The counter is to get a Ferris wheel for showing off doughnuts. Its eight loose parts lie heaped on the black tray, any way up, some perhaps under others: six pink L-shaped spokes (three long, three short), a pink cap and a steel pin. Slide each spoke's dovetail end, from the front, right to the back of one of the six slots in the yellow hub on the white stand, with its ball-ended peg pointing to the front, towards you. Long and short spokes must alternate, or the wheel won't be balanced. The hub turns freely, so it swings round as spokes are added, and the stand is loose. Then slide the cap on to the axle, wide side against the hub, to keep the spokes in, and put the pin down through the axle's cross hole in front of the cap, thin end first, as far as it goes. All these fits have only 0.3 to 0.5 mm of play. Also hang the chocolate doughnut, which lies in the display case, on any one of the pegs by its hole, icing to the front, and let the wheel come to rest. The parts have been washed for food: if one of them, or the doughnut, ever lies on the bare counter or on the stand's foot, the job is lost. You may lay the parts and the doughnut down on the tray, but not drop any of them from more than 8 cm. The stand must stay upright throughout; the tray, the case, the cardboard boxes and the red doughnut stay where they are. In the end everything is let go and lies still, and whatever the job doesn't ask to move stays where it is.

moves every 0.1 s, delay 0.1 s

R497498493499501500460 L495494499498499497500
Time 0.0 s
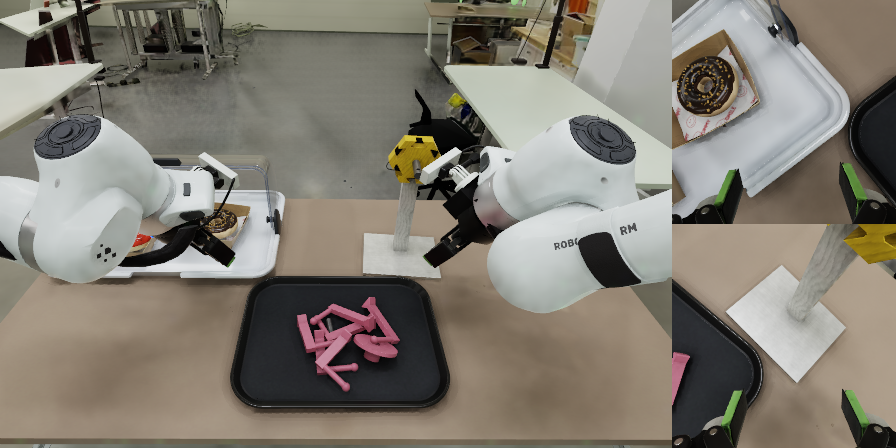C538 R550621382480585549574480564087e605510260 L445626383518588545583511446088e400511262

R493497486498502500460 L490488498496499495500
R485493469495505500460 L478473496492498489500
R481491458493508500460 L471464494488497485500
R473490451490510500464 L463458494485497480500
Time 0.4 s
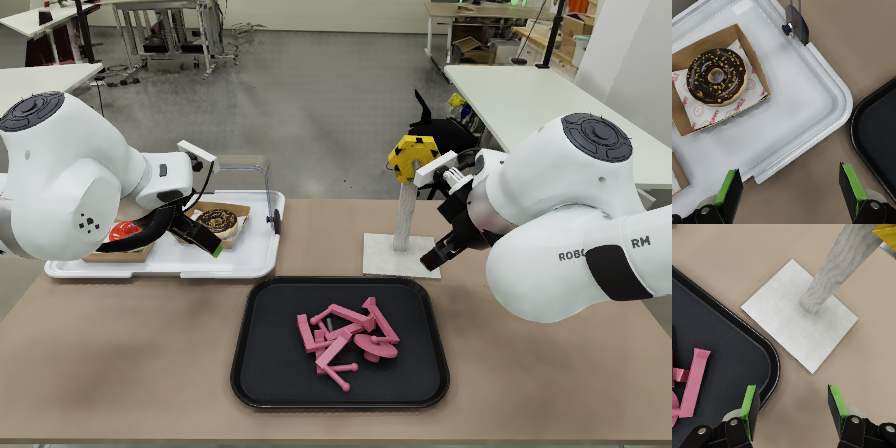C538 R544619371482588545578485560057e606511254 L437617382528589537586494450088e392512258

R469491452489512501472 L461459496484497479500
R461494455486514501481 L459463501484496478500
R458495457485515501490 L457465503483496477500
R459496461485514501500 L456466505482496476500
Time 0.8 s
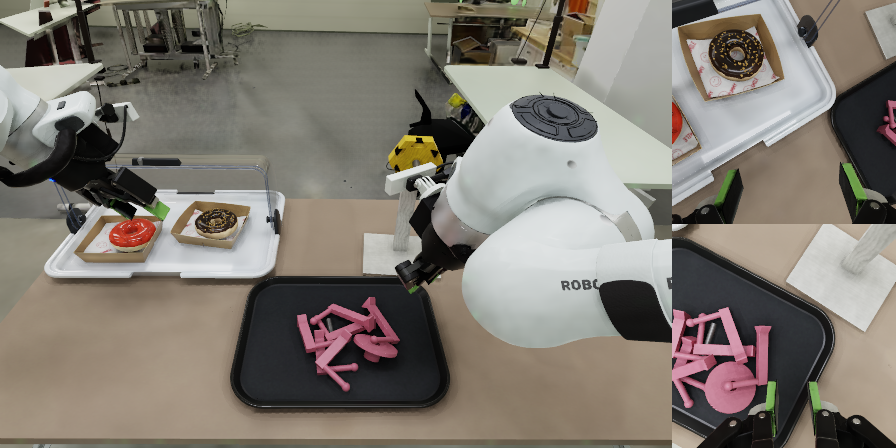C538 R530616351489595530589496545029e606512246 L419602381553582520582456462088e382513255

R462497464487513502500 L455467506482496476500
R473498475490510501500 L459470507484496479500
R481498483493506500500 L462472506485496480500
R493499494497503500500 L473479505489498485500
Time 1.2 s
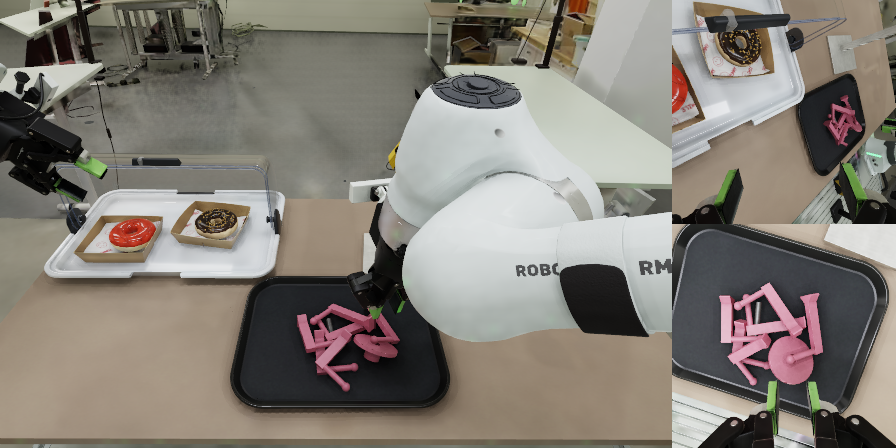C538 R518615340491598517595503531029e603512248 L401589382576564507564425483088e383513266

R497500498 L481486504493499490500
L494494503497500496500
L498498501
hold
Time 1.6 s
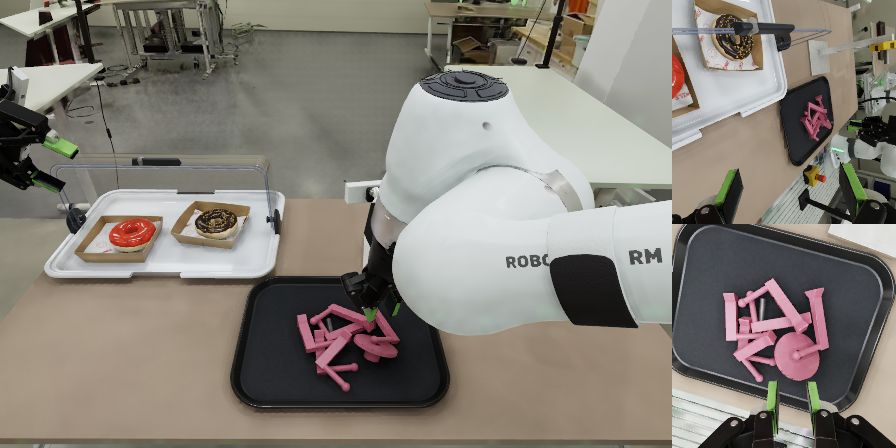C538 R517616340491598516595504531029e603512248 L396586383581558504558419488088e388513276

hold
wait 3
R495504495502495498495
R490507489503490496495
R478516478506480492500
